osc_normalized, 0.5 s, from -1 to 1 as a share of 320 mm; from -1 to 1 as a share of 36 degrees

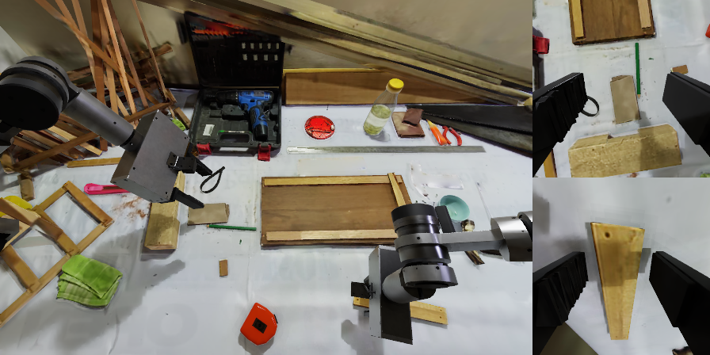R 271 -212 26, -3 -15 -99, 98 -20 0, 57. L 478 170 156, -4 -45 -89, -100 9 0, 72. Camera 243 21 611, 50 1 -87, 1 -100 0

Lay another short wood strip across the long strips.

[-0.001, -0.002, -0.027, 0.000, 0.001, 0.006, 0.11, 0.000, 0.000, 0.000, 0.000, 0.000, 0.000, -1.00]
